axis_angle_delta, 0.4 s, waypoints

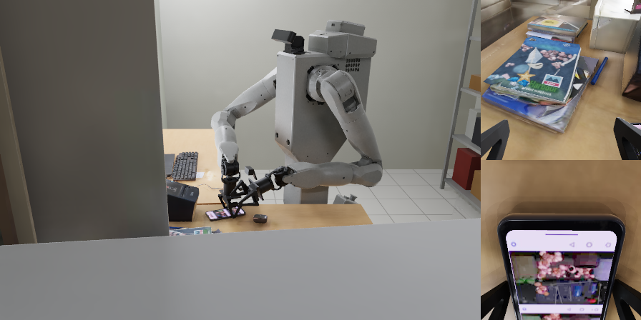R 431 98 5, 0 0 -100, -3 100 0, 89. L 453 254 141, 94 2 -33, 1 -100 -2, 89. Camera 961 1703 867, -32 -88 -34, -94 34 0

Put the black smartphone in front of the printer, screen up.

right position: -0.4 -0.7 3.6; gripper: 9.0
left position: 0.0 0.0 -0.3
